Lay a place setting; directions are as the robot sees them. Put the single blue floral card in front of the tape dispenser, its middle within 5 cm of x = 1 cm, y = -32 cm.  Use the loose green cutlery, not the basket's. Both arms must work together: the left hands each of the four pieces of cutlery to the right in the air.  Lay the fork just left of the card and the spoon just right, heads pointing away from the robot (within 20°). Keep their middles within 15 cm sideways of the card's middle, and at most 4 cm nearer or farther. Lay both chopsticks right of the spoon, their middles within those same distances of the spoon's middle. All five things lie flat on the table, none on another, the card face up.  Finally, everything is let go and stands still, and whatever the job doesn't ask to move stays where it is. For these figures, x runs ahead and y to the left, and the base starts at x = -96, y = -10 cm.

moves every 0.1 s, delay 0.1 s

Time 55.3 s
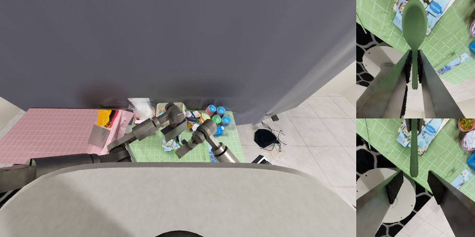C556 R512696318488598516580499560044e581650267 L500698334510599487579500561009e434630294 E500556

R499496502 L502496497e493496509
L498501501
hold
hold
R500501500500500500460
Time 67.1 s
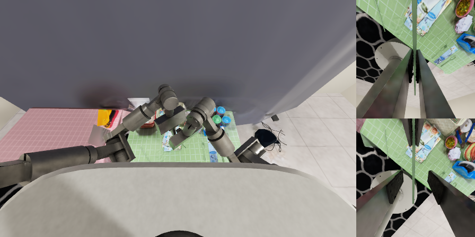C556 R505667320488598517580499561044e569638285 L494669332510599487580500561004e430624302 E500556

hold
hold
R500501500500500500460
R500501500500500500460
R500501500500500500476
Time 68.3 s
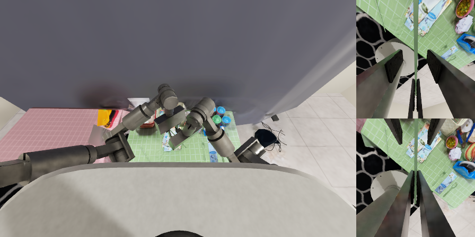C556 R504667319488598517579499561003e569638285 L494669332510599487579500561049e430623303 E500556

L500500500500500500505e494497505
hold
hold
hold
R502504501500501501498e504503498
R509517506499504502498e515510493
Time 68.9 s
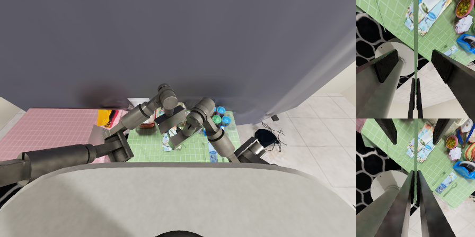C556 R505667319488598517580499561003e570639284 L494668332510599487579500561060e429623304 E500556

R520534512498509504498e528518485
R533550516498513505498e541524475
R547563516498516505498e552527466
R562572513499518504498e560527457
R577576508500519502498e565523450
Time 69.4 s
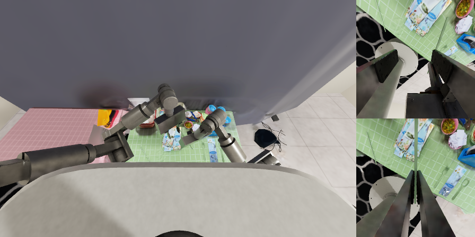C556 R521691327483597518590508542003e589649272 L494668332510599487579500561060e429623304 E500556

R589576500501519500498e568516444
R600572492502519499498e570508440
R605563485503517497498e567500439
R603551481504514496498e561492443
R596539479505511495498e554487449
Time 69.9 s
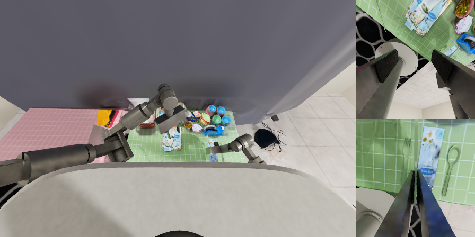C556 R570727326491596527599507510003e623654243 L494668332510599487579500561060e429623304 E500556

R581526480504508495498e544485459
R562517483503505496498e532486470
R537509489502503497498e519491482
R514503495e507497494
R503501499
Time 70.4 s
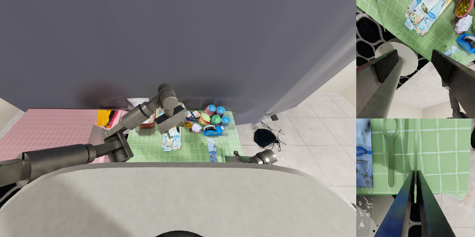C556 R603738318501594533600499499003e642648225 L494668332510599487579500561060e428623304 E500556

hold
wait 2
L496511502500499499500e495507496
L483537506500497497500e482523484
L463570509501496497500e468541467
L439595506503495500500e457551450
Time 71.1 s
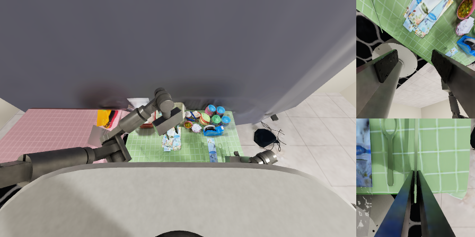C556 R603738317501594533600499499003e642648225 L489679335514598488578497562060e423629298 E500556

L418607496505495503500e450552437
L403608484506498507500e447546430
L401594475505501509500e452534432
L413570473504502510500e462522443
L445540480503502507500e477511464
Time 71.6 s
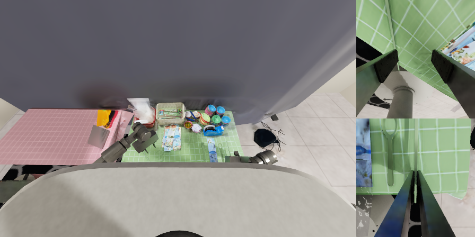C556 R603738318501594533600499499003e642648225 L444730329504600498577498564060e399651268 E500556

L479515491501501503500e491504485
L497503498
hold
hold
hold
R500501501 L500501500500500500471
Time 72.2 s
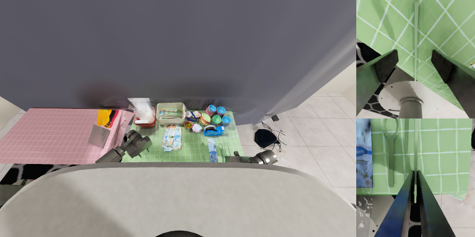C556 R603738317501594533600499499003e642648225 L434737326500600499578501563060e394654260 E500556

R499502501 L500503500500500500471
R499502501 L501503500500500500488
R500502501 L501503500
R500502501 L500504500
R500503502 L500504500
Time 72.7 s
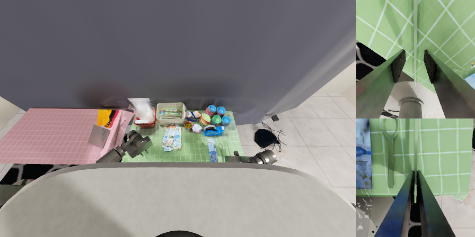C556 R603739318501594533600499499003e642648226 L435738326500600499578500563032e394654260 E500556

R500503502 L501503500
L501502500
R500501500 L500502500
R500502501 L500503500
R501503501 L501503500
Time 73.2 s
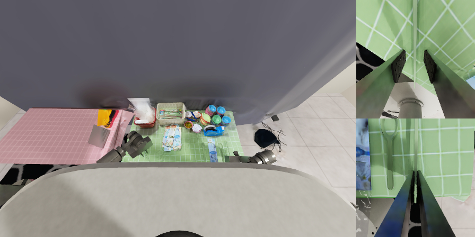C556 R603740318501594533600500498003e642648226 L435740326500600500577500563032e394654260 E500556

R500503501 L500504500
R500502501 L500504500
R500502501 L501503500
R500503502 L500503500
R500502501 L500502500
